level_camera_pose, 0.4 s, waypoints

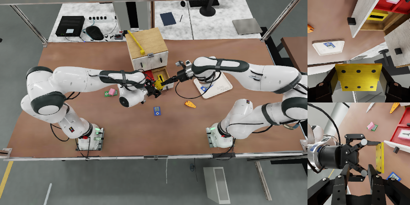R 54 854 527, -84 53 -9, 40 73 56, 40. L 17 930 555, 56 54 63, -61 -23 75, 72. Camera 1192, -2 91 41, 100 2 0
R514713382416553491540573556040 L504733389556554563439477575072

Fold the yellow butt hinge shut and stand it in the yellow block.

R506719384416554493542572556040 L504733389556554563439477575032
